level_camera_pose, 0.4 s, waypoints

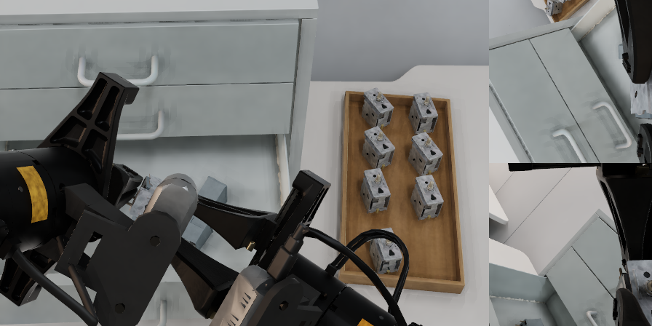R -43 459 292, -80 -6 59, 47 -67 57, 26. L -83 445 316, 34 71 62, -46 70 -55, 2. Camera 765, 1 80 60, 100 -1 0
R489615323420494559547433557026 L479611329534571562454570445002

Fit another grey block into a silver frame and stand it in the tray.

R489615323420494560547433557000 L475610330533572561453569444002
